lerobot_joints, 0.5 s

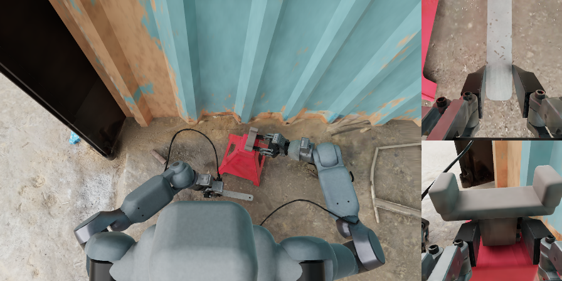R joints -57 48 11 76 27 10 -65, 440 -158 272, 28 90 -34, 95 -30 -2, 39. L joints 51 -64 25 -86 19 21 52, 267 -49 78, -8 -53 -84, -99 13 1, 27. Camera 46 -10 1537, 30 1 -95, 1 -100 0
{"right_j1.pos": -57.5, "right_j2.pos": 47.6, "right_j3.pos": 11.3, "right_j4.pos": 75.8, "right_j5.pos": 26.6, "right_j6.pos": 9.8, "right_j7.pos": -64.6, "right_grip.pos": 39, "left_j1.pos": 50.5, "left_j2.pos": -63.7, "left_j3.pos": 24.8, "left_j4.pos": -86.3, "left_j5.pos": 19.0, "left_j6.pos": 21.3, "left_j7.pos": 52.4, "left_grip.pos": 26}

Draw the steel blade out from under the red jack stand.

{"right_j1.pos": -56.8, "right_j2.pos": 48.2, "right_j3.pos": 10.8, "right_j4.pos": 74.6, "right_j5.pos": 26.2, "right_j6.pos": 10.9, "right_j7.pos": -64.5, "right_grip.pos": 0, "left_j1.pos": 50.4, "left_j2.pos": -63.6, "left_j3.pos": 24.8, "left_j4.pos": -86.5, "left_j5.pos": 19.0, "left_j6.pos": 21.1, "left_j7.pos": 52.4, "left_grip.pos": 0}
